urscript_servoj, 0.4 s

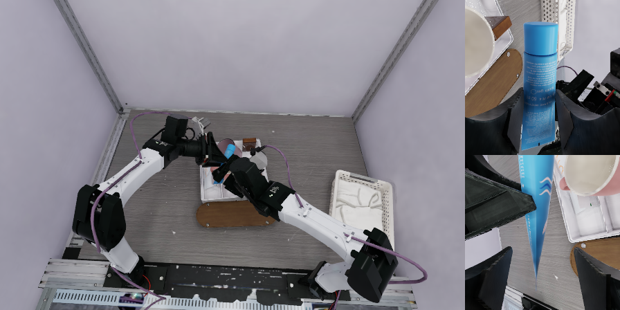R joints 50 84 67 -18 16 69, 291 26 205, 71 43 -55, -13 -69 -71, 64. L joints -19 99 78 -19 51 -42, 348 26 212, 20 -89 -41, -16 -44 88, 34. Camera -92 -22 942, 54 2 -84, 5 -100 0
servoj([0.8742, 1.4703, 1.1630, -0.3144, 0.2794, 1.2121]) # right
rq_move(71) # right
servoj([-0.3359, 1.7359, 1.3574, -0.3365, 0.8839, -0.7288]) # left
rq_move(159) # left

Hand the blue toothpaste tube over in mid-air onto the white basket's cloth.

servoj([0.8802, 1.4711, 1.1760, -0.3003, 0.2933, 1.2183]) # right
rq_move(72) # right
servoj([-0.3324, 1.7222, 1.3602, -0.3312, 0.8863, -0.7234]) # left
rq_move(255) # left
